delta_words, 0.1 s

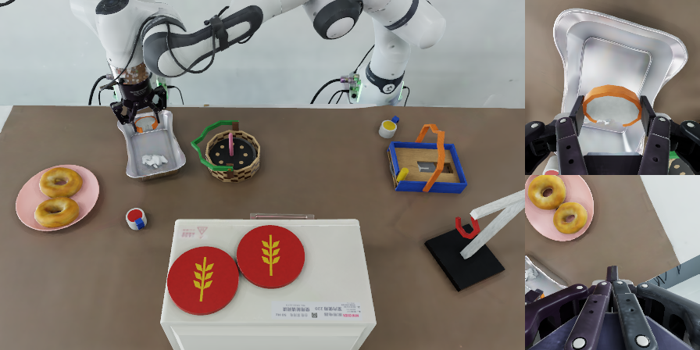R -582 561 704, 0 100 0, -88 0 48, 0. L -288 806 759, 1 100 -1, 85 0 53, 61. Camera 887, 2 80 59, 100 -3 0

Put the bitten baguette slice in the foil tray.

R right 0 L down 3 tipaway 0 close 41
